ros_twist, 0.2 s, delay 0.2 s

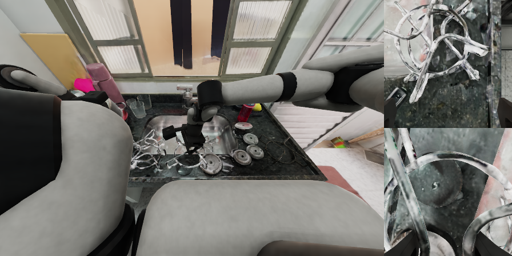R 314 66 107, -17 17 -97, 96 27 -12, 42. L 321 354 217, -1 -43 -90, -100 1 0, 80. Base. Camera 64 58 488, 69 -1 -72, 0 -100 1

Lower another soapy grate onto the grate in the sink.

right_twist: {linear: {x: -0.004, y: -0.024, z: 0.012}, angular: {x: -0.01, y: 0.07, z: 0.02}}
right_gripper: {position: 0.000}
left_twist: {linear: {x: 0.000, y: 0.000, z: 0.000}, angular: {x: 0.00, y: 0.00, z: 0.00}}
left_gripper: {position: 0.080}
cmd_vel: {linear: {x: 0.000, y: 0.000}, angular: {z: 0.00}}
